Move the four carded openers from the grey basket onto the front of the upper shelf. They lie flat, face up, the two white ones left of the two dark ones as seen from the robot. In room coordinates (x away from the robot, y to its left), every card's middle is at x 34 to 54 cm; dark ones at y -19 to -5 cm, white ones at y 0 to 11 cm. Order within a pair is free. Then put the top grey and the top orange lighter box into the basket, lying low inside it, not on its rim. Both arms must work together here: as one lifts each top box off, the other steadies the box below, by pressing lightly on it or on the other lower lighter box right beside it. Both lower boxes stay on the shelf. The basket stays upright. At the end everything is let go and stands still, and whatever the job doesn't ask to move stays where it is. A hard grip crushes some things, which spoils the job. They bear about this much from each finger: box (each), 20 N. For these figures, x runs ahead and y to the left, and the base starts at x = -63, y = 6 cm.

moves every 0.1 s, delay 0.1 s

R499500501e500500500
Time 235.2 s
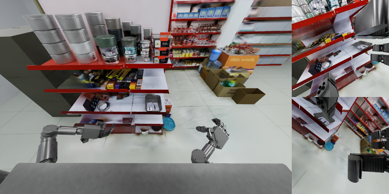C544 R610668334482569570402492482124e604631231 L402672342468547582595510531129e386627254 E500545

R495499502499498498500e499500500
R492497504498495495500e500500499
R489496507498494492500e499500499
R485496508497492489500e498500500
R481495509496490487500e499500499
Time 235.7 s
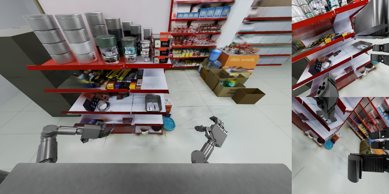C544 R607667337484573567403501475124e605631231 L402672342468547582595510531129e386627254 E500545

R477493511497488485500e499500499
R474493511497487482500e499500499
R471494510496486478500e498500499
R467495509496485476500e498500498
R463495507496485473500e499500498
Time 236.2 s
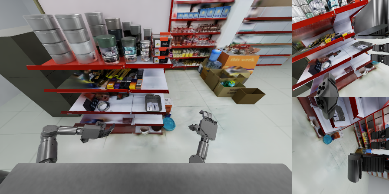C544 R594664343496581558418531451124e604631231 L402672342468547582595510531129e386627254 E500545

R461496505497484470500e499500498
R458498503498484468500e499500498
R456500499499484465500e499500498
R455502496500483463500e499500497
R454504493502483461500e499500497
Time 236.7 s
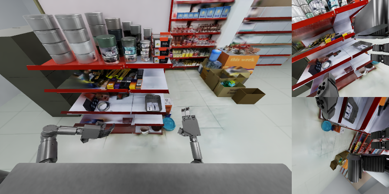C544 R572664344530576557469565430124e604631230 L402672342468547582595510531129e386627254 E500545

R452506489504483459500e499500497
R452509485506482458500e499500497
R453512482508482457500e499500497
R454515478510482456500e499500497
R455517474512481456500e499500497
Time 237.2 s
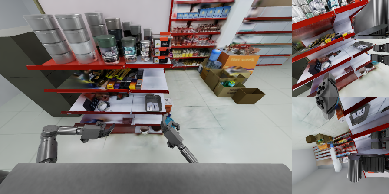C544 R547670337554531578549564440124e604631228 L402672342468547582595510531129e386627254 E500545

R457520471515480457500e499500497
R460523469516479458500e498500498
R463525466517478458500e499500497
R468528464519478459500e499500497
R472530463520477460500e498500497
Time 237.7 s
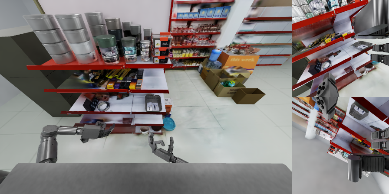C544 R527683320519470593598509483124e604631227 L402672342468547582595510531129e386627254 E500545

R477531463520477462500e499500497
R482532463521476463500e499500498
R487533465520477465500e499500498
R492531467520477467500e498500497
R496530468519477469500e500500499
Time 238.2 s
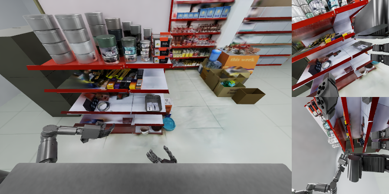C544 R517702300448449568578440515124e603631225 L402672342468547582595510531129e386627254 E500545

R500529472518478471500e500500499
R503526476518479473500e499500498
R505523479517480475500e499500498
R506520482516481476500e499500498
R508517485515483479500e499500498
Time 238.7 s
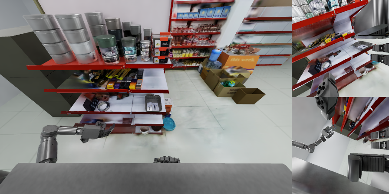C544 R521717287406475524528404509124e603631224 L402672342468547582595510531129e386627254 E500545

R508514488514484482500e499500498
R507511491512486483500e499500498
R506508493510488486500e499500499
R505506495509490489500e499500499
R503504496507492491500e498500499
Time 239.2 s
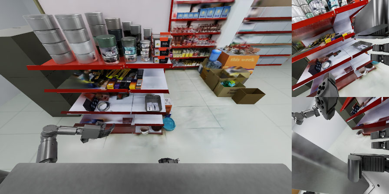C544 R526724282400505495495401490124e603631224 L402672342468547582595510531129e386627254 E500545

R501503497504495494500e499500499
R499501498502497497500e499500500
R497499499e499500500
R497499499
R497499499
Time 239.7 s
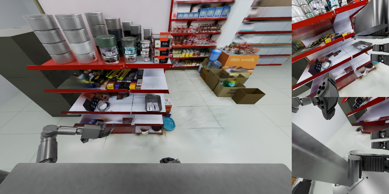C544 R528726281402515489487402484124e603631223 L402672342468547582595510531129e386627254 E500545

R496498499
R496498498
R498499499
hold
R500501499502499499500e500500501
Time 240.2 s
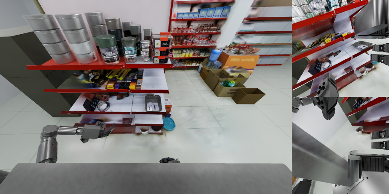C544 R528726281402515489487402483124e603631223 L402672342468547582595510531129e386627254 E500545

R504503499506495494500e500500500
R510506498510489486500e500500498
R514506498515485481500e500500498
R518504499519483477500e500500498
R519500502522481474500e500500497
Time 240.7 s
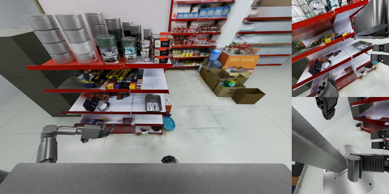C544 R532728281411540477471413461124e603631223 L402672342468547582595510531129e386627254 E500545

R518495505524480473500e500500497
R516488507526480472500e500500497
R513481509528481474500e500500497
R508475508527482476500e500500497
R503472506526484479500e500500497
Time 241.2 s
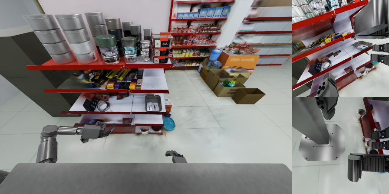C544 R541722284456588483460464416124e603631222 L402672342468547582595510531129e386627254 E500545

R501471504524488483500e499500498
R498473501520490487500e500500498
R497478500515493491500e501500498
R498487500508496495500e500500498
R499495500502499499500e501500499
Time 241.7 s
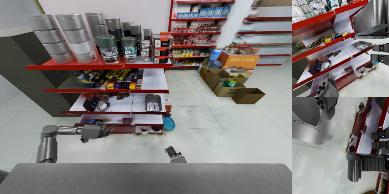C544 R541709285482598512474507404124e602631221 L402672342468547582595510531129e386627254 E500545

hold
hold
hold
hold
L498501502e500500501
L492505506501498501500e499499503
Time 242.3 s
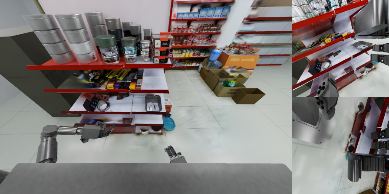C544 R541708285482598513474508404124e603631220 L402672342468547582595510531129e386627254 E500545

L484511511502495502500e499498506
L477517515502494502500e499497510
L473521517502493503500e498495513
L471525517503493504500e497494514
L471529515503494505500e497493516
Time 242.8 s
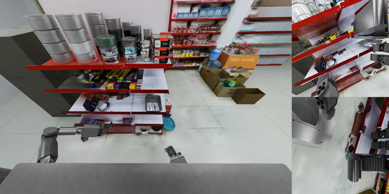C544 R541708285482598513474508404124e603631220 L391681350459542581591512540129e385625259 E500545

L474531512501494505500e497492518
L479531509501496505500e496491518
L486530506502498505500e496490518
L495529502501499504500e497491516
L503526501501501503500e497490516
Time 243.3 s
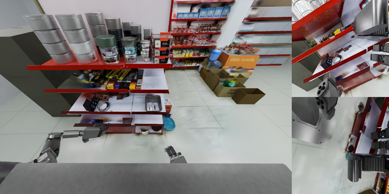C544 R541708285482598513474508404124e603631220 L381697355450534579586519547129e384620268 E500545

L510522500501503503500e496490515
L514517500501503502500e497491513
L517512499502504501500e498492511
L517508499502504501500e498493509
L514506499501503501500e499495507
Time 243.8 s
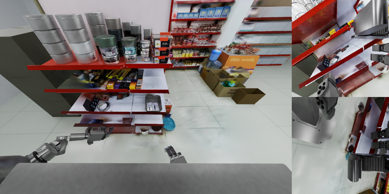C544 R541708285482598513474508404124e603631220 L387707354453529584588521542129e382616274 E500545

L508503500e499495507
L502500501e500497505
Le501498505
Le502498505
Le502499505
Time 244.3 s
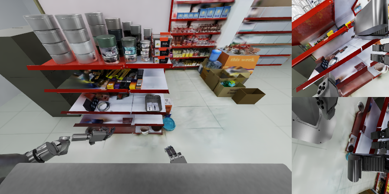C544 R541708285482598513474508404124e603631220 L390708354455528585589521540129e381615275 E500545

Le502499505
Le502499505
R500500500500500500487 Le495494507
R500500500500500500487 Le494493507
Le494493507
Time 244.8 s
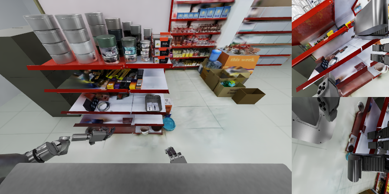C544 R541708285482598513474508404108e603631220 L390708354455528585589521540129e381615275 E500545

Le494493507
Le494493507
Le494493507
Le494493507
Le494493507
Le494493507
Le494493507
Le496495505 B504497504
Le496495505 B508494508
B512491511
B514488513
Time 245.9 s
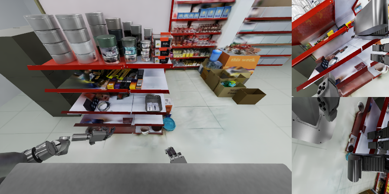C544 R541708286482598512474508404108e603631221 L390708355455528584589521541129e380614276 E500545

B515487514
B515487514
B515487515
B515487515
B515487515
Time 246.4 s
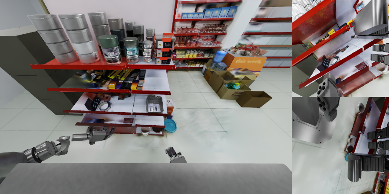C544 R544707286482598512475508404108e606630222 L393707354454529584589521541129e383612276 E500545

B515487515
B515487515
B515487515
B515487515
B515487515
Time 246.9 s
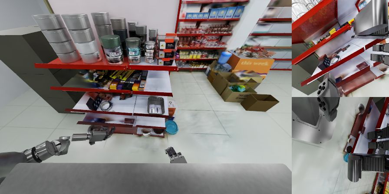C544 R544708290482598513474508404108e606631225 L393708359455529585589521540129e383613281 E500545

B515487515
B515487515
B515487515
B516487515
B516487516
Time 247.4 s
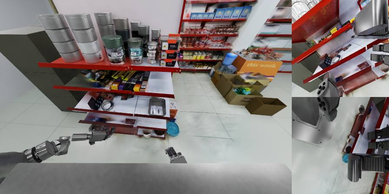C544 R545708289482598512474508404108e607631224 L394708357455529584589521540129e384613279 E500545

B516487515
B515486516
B515486515
B515486515
B515487516
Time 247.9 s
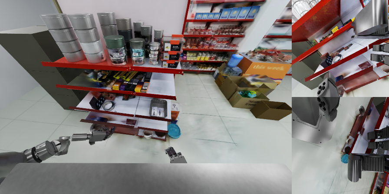C544 R546709291482598513474508404108e608632226 L396709360455529585589521540129e385614282 E500545

B515487516
B515487516
B515487515
B515487515
B515487515
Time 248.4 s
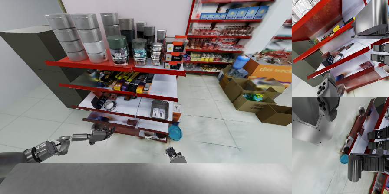C544 R545709291482598512474508404108e607632226 L394709360455529584589521541129e384614281 E500545

B515487515
B515487515
B515487515
B515487515
B515487515
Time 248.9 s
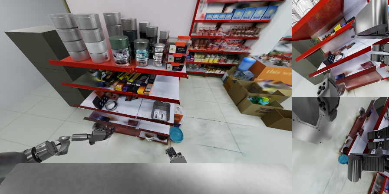C545 R548713287482598512476508403108e610636223 L396713354454529584588521542129e387618275 E500545

B515487515
B515487515
B515487515
B515487515
B515487515
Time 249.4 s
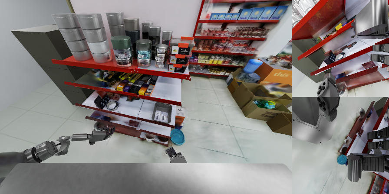C544 R544709290482598513474508404108e605632225 L393710360455529585589521540129e382615281 E500545

B515486515
B515486516
B515486516
B515487516
B515487515
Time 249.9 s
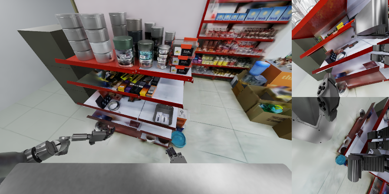C544 R542707296482598513474508404108e604630231 L392707365455529585589521540129e381612287 E500545

B515487515
B515487515
B514487515
B514487515
B514487515
